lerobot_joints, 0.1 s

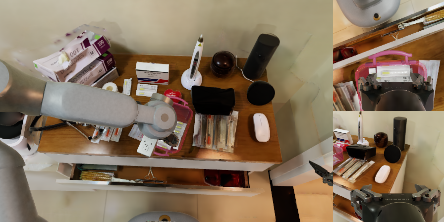R joints -144 48 110 121 55 -32 -49, 294 -463 165, 73 31 -60, 37 -93 -3, 102. L joints 137 67 -89 -115 11 -16 59, 375 17 30, 15 -3 -99, 36 93 2, 81. Camera 91 -9 852, 44 1 -90, 3 -100 0
{"right_j1.pos": -143.7, "right_j2.pos": 47.8, "right_j3.pos": 110.1, "right_j4.pos": 121.1, "right_j5.pos": 54.5, "right_j6.pos": -32.0, "right_j7.pos": -49.2, "right_grip.pos": 100, "left_j1.pos": 137.2, "left_j2.pos": 67.1, "left_j3.pos": -88.5, "left_j4.pos": -114.9, "left_j5.pos": 10.9, "left_j6.pos": -16.4, "left_j7.pos": 58.9, "left_grip.pos": 80}

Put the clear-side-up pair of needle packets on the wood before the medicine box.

{"right_j1.pos": -143.7, "right_j2.pos": 47.8, "right_j3.pos": 110.1, "right_j4.pos": 121.1, "right_j5.pos": 54.5, "right_j6.pos": -32.0, "right_j7.pos": -49.2, "right_grip.pos": 100, "left_j1.pos": 136.1, "left_j2.pos": 67.0, "left_j3.pos": -89.1, "left_j4.pos": -115.0, "left_j5.pos": 9.8, "left_j6.pos": -17.0, "left_j7.pos": 59.5, "left_grip.pos": 74}
